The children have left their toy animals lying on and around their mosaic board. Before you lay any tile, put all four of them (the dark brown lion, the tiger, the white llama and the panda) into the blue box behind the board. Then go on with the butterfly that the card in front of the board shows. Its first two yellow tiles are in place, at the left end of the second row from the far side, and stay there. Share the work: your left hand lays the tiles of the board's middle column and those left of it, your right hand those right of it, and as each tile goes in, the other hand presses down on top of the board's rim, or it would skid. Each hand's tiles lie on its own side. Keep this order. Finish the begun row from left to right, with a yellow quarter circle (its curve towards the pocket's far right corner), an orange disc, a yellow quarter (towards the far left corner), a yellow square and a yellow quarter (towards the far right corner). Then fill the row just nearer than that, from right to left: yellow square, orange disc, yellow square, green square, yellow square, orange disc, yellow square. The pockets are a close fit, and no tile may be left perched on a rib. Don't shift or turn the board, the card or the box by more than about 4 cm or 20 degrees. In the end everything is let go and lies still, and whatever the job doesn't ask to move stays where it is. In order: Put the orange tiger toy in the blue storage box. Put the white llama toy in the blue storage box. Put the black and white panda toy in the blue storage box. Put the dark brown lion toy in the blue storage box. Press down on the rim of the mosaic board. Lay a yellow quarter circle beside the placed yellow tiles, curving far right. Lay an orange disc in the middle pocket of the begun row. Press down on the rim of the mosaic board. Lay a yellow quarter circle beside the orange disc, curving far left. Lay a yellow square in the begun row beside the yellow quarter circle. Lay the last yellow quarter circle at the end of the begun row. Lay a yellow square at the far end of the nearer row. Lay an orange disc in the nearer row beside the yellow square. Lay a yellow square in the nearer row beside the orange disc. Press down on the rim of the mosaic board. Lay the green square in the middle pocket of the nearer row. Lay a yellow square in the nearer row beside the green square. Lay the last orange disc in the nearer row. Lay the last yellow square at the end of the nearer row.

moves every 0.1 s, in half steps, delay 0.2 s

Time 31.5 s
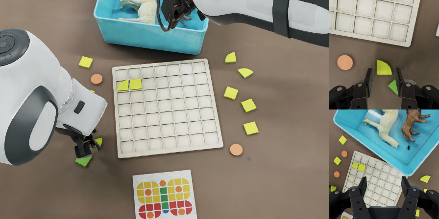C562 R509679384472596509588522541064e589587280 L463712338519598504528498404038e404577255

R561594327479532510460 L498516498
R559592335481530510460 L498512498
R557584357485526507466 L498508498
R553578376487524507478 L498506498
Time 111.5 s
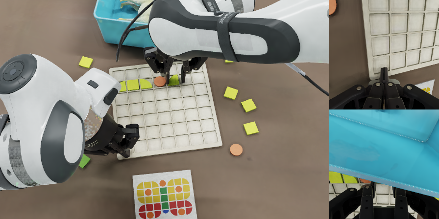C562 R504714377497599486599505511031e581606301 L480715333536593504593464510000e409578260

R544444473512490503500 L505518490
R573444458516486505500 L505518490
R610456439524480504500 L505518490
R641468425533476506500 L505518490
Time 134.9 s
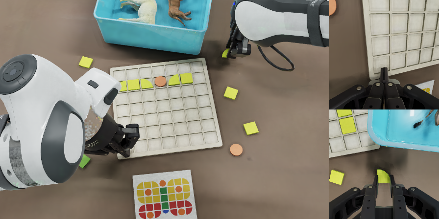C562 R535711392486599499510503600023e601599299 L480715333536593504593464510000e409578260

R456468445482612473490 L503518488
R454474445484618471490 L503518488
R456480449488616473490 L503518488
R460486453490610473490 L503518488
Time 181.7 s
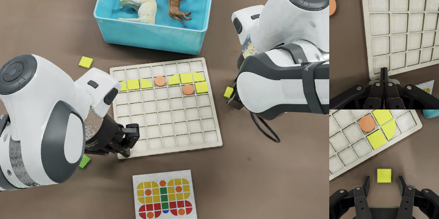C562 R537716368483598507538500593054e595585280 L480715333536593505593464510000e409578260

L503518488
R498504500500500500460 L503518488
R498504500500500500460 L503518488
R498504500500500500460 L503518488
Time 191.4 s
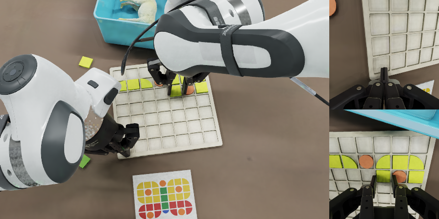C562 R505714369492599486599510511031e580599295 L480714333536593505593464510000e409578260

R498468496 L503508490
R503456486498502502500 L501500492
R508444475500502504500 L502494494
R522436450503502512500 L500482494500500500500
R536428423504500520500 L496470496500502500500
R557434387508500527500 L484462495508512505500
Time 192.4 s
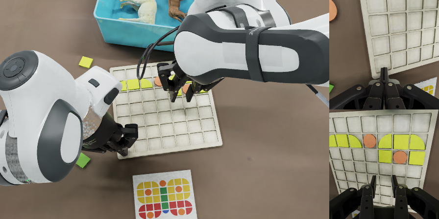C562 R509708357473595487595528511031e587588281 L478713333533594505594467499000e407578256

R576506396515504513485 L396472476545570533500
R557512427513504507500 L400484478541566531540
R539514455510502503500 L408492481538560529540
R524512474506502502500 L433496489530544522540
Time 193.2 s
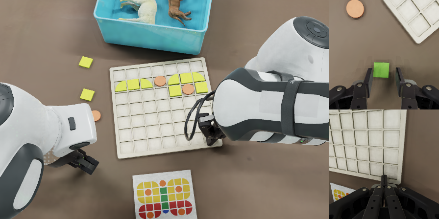C562 R521713339465593493593536513000e589580264 L457714328515597517583497445050e401579240

R501510490 L500486506510504499500
R503510488 L503484508510502499500e504508472
R503512488 L503484508508500499500e506508469
R503514486 L503484508508500499500
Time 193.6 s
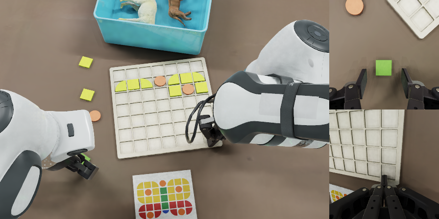C562 R522714339465593494593536513000e589580264 L456714328515597518582498443054e402579239

R505516484 L501482510508498497500
R505518484 L503482510508498495500
R507518483 L500484506506498498500
R507518483 L498490502
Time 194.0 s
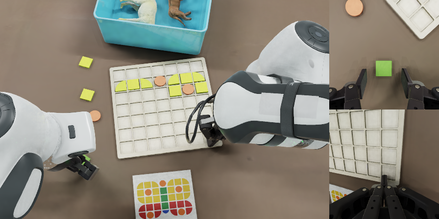C562 R521714339464593494592536513000e589580264 L457714329515597520582500442054e403579238

R507518483 L496496498
R507518483 L496500496
R507518483 L498502496
R507518483 L500504496
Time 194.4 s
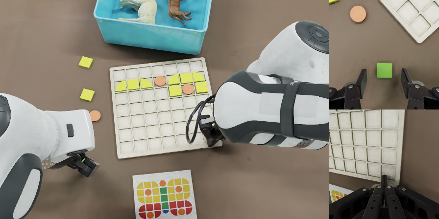C562 R521714339464593494592536513000e589580264 L457712329515596523582501443054e402580236

R507518483 L502502498
R507518483
R507518483
R507518483
R507518483
R507518483
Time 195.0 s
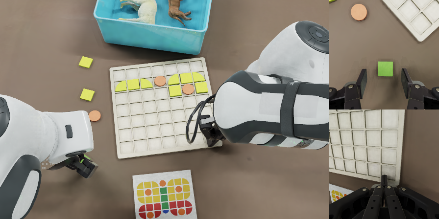C562 R521714339464593494592536513000e589580264 L456712329515596523582501443054e402580235

R507518483
R507518483
R507518483
R507518483 L502502502
R507518483 L502504502
R507518483 L502506500
R507518483 L502510500
R507518483 L502514500
R507518483 L502518500
R507518483 L502520502
R507518483 L502520502
R507518483 L502520504
R507518483 L502518504
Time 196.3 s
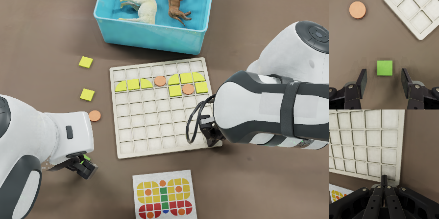C562 R521714339464593494592536513000e589580264 L456713329515596522582501443054e402580236

R507518483 L502516504
R507518483 L502514504
R507518483 L502512504
R507518483 L502510504
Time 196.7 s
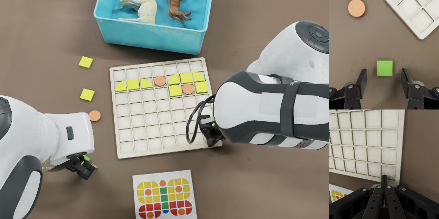C562 R521714339464593494592536513000e589580264 L456714328515597521582500443054e403579237

R507518483 L502510504
R507518483 L502510502
R507518483 L502506500
R507518483
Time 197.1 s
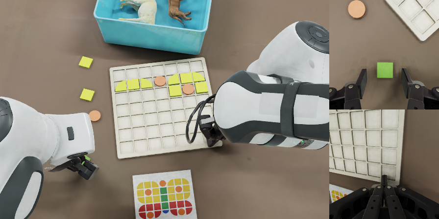C562 R521714339464593494592536513000e589580264 L456715329515596522582500443054e403579239

R507518483
R507518483 L502494500
R507518483 L502494502
R507518483 L500494502
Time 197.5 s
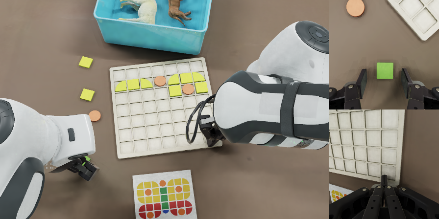C562 R521714339464593494592536513000e589580264 L457716329515596522582500443054e404579240

R507518483 L500494502
R507518483 L500496500
R507518483 L500496500
R507518483
R507518483
R507518483 L498498500500502500460
R507518483 L498500498500502500460
R507518483 L498500498500502500460
R507518483 L498500498500500500463
R507518483 L498500498500500500477
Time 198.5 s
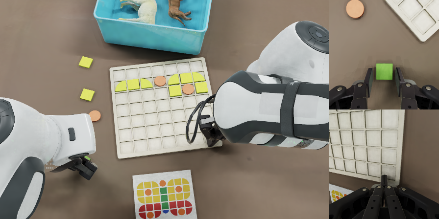C562 R521714339464593494592536513000e589580264 L457716329515596522582500443024e404579240

R507518483 L498498498500500500477
R507518483 L498496498500500500477
R507518483 L498492498
R507518483 L498484498
R507518483 L500474498
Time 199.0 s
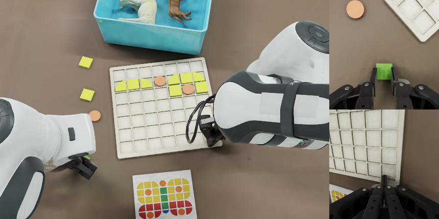C562 R521714339464593494592536513000e589580264 L457715329515596522582500443024e404579239

R507518483 L511466509496494498490
R507518483 L521458518494488498490
R507518483 L543458541490476497490e532502504
R507518483 L559460558484466497490e549498536
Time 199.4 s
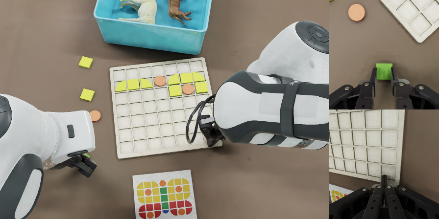C562 R521714339464593494592536513000e589580264 L458711330516596522582499443024e404580237

R507518483 L583472582480454500490
R507518483 L604484600474444498490
R507518483 L625500617468436498490
R507518483 L640512626463434495490
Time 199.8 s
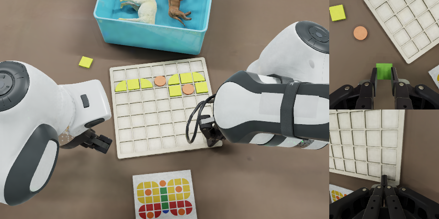C562 R521714339464593494592536513000e589580264 L467703338513597520592496460024e408580241

R507518483 L614520600469450490490
R507518483 L614522596471452486490
R507518483 L607524592471452488490
R507518483 L601528584475452494490
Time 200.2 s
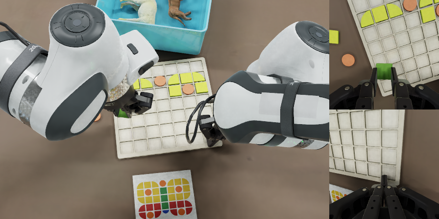C562 R521714339464593494592536513000e589580264 L482703353509599512599492487024e413580264

R507518483 L598530579475458494490
R507518483 L577540562482468495490
R507518483 L556548546486476497490
R507518483 L534546529492484501490
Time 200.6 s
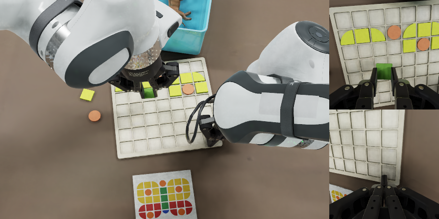C562 R521714339464593494592536513000e589580264 L494704363510599504599490509024e409584287

R507518483 L519540519494490502490
R507518483 L511530513498492502490
R507518483 L507522513500494502490
R507518483 L505518514500494502490
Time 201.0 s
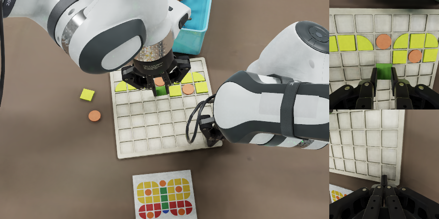C562 R521714339464593494592536513000e589580264 L497708365511599501598489513024e409588296

R507518483 L507518513
R507518483 L507518513
R507518483 L507518513
R507518483 L507516512
R507518483 L507514508
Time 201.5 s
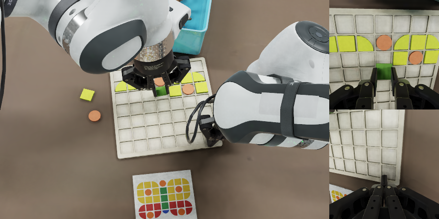C562 R521714339464593494592536513000e589580264 L497709366510599501598490515024e409589297

R507518483 L504508504
R507518483
R507518483
R507518483 L498494498
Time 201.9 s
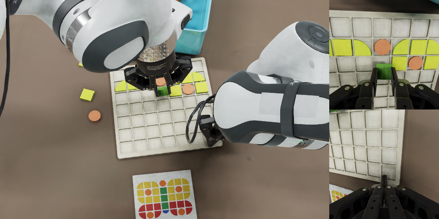C562 R521714339464593494592536513000e589580264 L498711367511599500598490516024e409591300

R507518483 L498494498
R507518483 L496496498
R507518483 L496496498
R507518483 L496496498
R507518483 L496496498
R507518483 L496496498
R507518483 L496496498
R507518483 L496498498
R507518483 L496502498
R507518483 L496508498
R507518483 L496514498
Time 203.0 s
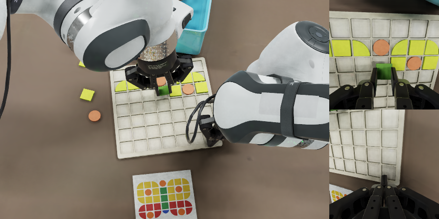C562 R521714339464593494592536513000e589580264 L498711367510599501598490516024e410591300

R507518483 L496518496
R507518483 L498522496
R507518483 L500524496
R507518483 L502524498
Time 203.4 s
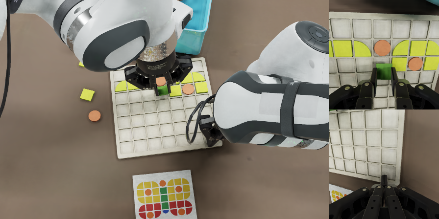C562 R521714339464593494592536513000e589580264 L498711367509600501598491516024e410591300

R507518483 L504522500
R507518483 L506520500
R507518483 L506518500
R507518483 L508516499
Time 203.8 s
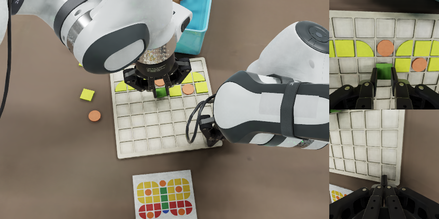C562 R521714339464593494592536513000e589580264 L497712367508600501598492516024e410591300

R507518483 L508516501
R507518483 L508516501
R507518483 L508516501
R507518483 L508514499
R507518483 L506508500
R507518483 L504506500
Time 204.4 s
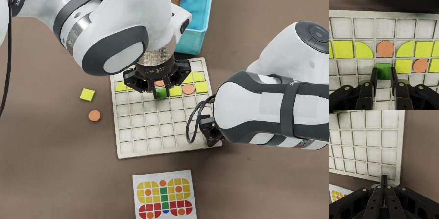C562 R521714339464593494592536513000e589580264 L497714367509600501598490516024e410591300

R507518483 L502506500
R507518483 L502506500
R507518483 L502506500
R507518483 L502506500
R507518483 L502504500
R507518483 L502504500
R507518483 L502504500
R507518483 L502504500
R507518483 L502504500
R507518483 L496506500
R507518483 L490506503
R507518483 L484506503
R507518483 L478508506
R507518483 L478508506
R507518483 L478506506
R507518483 L479506510
R507518483 L479504512
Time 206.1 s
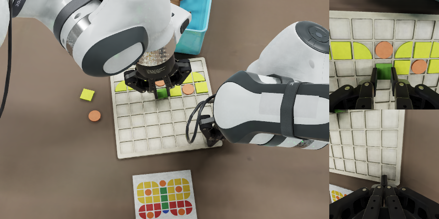C562 R521714339464593494592536513000e589580264 L498714367510599502598490516024e410591301

R507518483 L481502517
R507518483 L482500521
R507518483 L481500519
R507518483 L483500515
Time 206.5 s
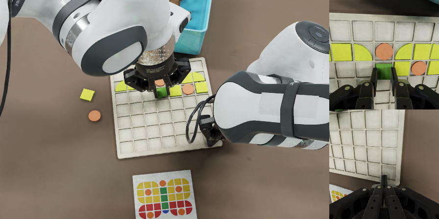C562 R521714339464593494592536513000e589580264 L497714368511599502598489517024e410591301

R507518481 L488500505
R507518481 L494502498
R507518481 L494502498
R507518481 L494502498
R507518481 L494502498
R507518481 L494502498
R507518481 L494502498
R507518481 L494502498
R507518481 L494502498
R507518481 L494502498
R507518481 L494500498
R507518481 L494500498
R507518481 L494500498
R507518481 L494500498
R507518481 L494500498
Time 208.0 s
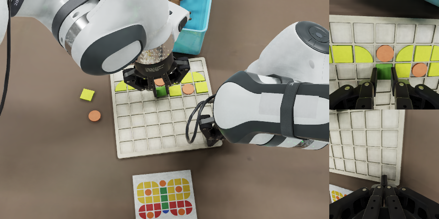C562 R521714340464593495592536513000e589580264 L497714368511599502598489517024e410592301

R507518481 L494500498498502502514
R507518481 L494500498498502502508
R507518481 L496500498498502502508
R507518481 L498496500
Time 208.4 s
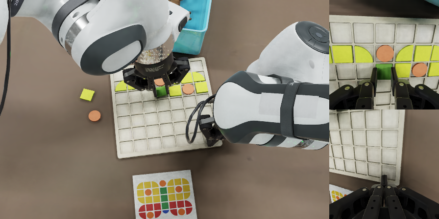C562 R521714340464593495592536513000e589580264 L497714368510599502598489516027e410592301

R507518481 L500486502
R507518481 L502482502
R507518481 L502474502
R507518481 L504466502
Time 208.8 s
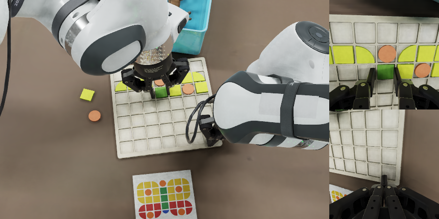C562 R521714340464593495592536513000e589580264 L497715368510599501598490516032e410592302

R507518481 L498452504
R507518481 L492440507504502500500
R507518481 L473434514508508499500
R507518481 L451432520510514501500
R507518481 L416440529516522503500
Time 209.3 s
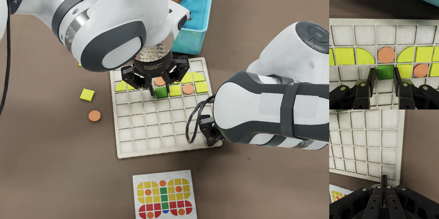C562 R521714340464593495592536513000e589580264 L496713370510599501599490513032e409591301

R507518481 L390450533520528504500
R507518481 L363466541527534506500
R507518481 L347478548531538506500
R507518481 L349490546533538508523
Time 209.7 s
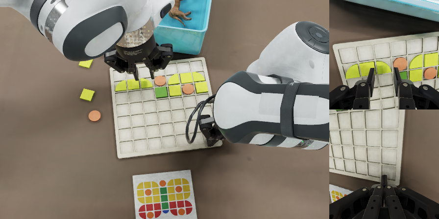C562 R521714340464593495592536513000e589580264 L484708377510599507600490497032e405588296

R507518481 L359496541531536508523
R507518481 L384502533527530510521
R507518481 L404506527525526510509
R507518481 L435506519519518509500
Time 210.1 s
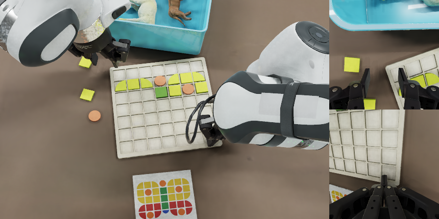C562 R521714340464593495592536513000e589580264 L463711385511598517597494477055e401585292

R507518481 L457508511517512507500
R507518481 L476506506512506505500
R507518481 L490504505510504503500
R507518481 L500502504506500500500
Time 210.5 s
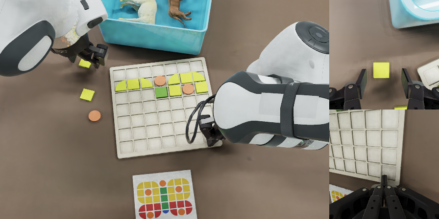C562 R521714340464593495592536513000e589580264 L454715388509597522595499468055e399585292

R507518481 L504498504506498500500
R507518481 L506494504506496500500
R507518481 L506492504506496500500
R507518481 L506492504506496498500
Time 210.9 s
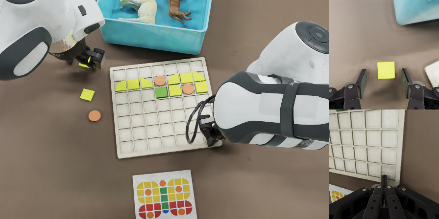C562 R521714340464593495592536513000e589580264 L453717387508597523594500467055e399586293

R507518481 L506492504504496498500
R507518481 L504492504504496498500
R507518481 L504492502504496498500
R507518481 L504492502504496500500
R507518481 L502492502
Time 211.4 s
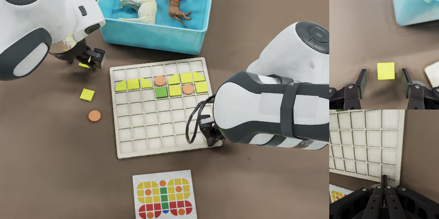C562 R521714340464593495592536513000e589580264 L454716388509597524594499467055e399586293

R507518481 L500492502
R507518481 L498492500
R507518481 L496492500
R507518481 L496492500
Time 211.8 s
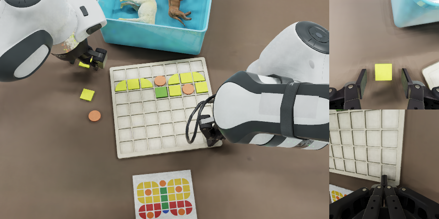C562 R521714340464593495592536513000e589580264 L455716388509597524595499468055e399586293

R507518481 L496492500
R507518481 L496492500
R507518481 L496494500
R507518481 L496496498
R507518481 L496500498
R507518481 L498502496
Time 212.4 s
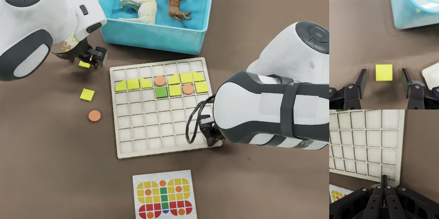C562 R521714340464593495592536513000e589580264 L454715388509596525595500468055e399585292

R507518481 L498504496
R507518481 L498502496
R507518481
R507518481
R507518481
